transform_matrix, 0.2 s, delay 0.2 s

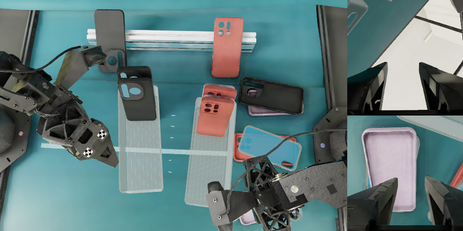R -129 -200 90, 0 -1 -100, 97 26 0, 29. L -81 94 281, -38 -58 -72, -37 -62 69, 33. Camera -158 -31 790, 28 3 -96, 4 -100 -2
right matrix: -0.262 0.965 0.003 -0.129 0.965 0.262 -0.012 -0.200 -0.013 0.000 -1.000 0.090; gripper: 0.029
left matrix: 0.849 -0.371 -0.376 -0.081 -0.528 -0.620 -0.581 0.094 -0.018 0.691 -0.722 0.281; gripper: 0.033

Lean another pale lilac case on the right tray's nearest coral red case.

right matrix: -0.262 0.965 0.001 -0.126 0.965 0.262 -0.011 -0.203 -0.011 -0.002 -1.000 0.077
left matrix: 0.849 -0.371 -0.376 -0.081 -0.527 -0.621 -0.580 0.094 -0.018 0.691 -0.723 0.281; gripper: 0.034
